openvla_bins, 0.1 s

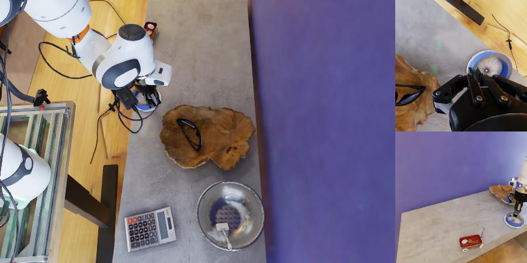R -167 -100 1072, 0 45 89, -56 -74 37, 13. Camera 937, 0 -45 -89

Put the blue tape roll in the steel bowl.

127 124 121 128 128 128 1
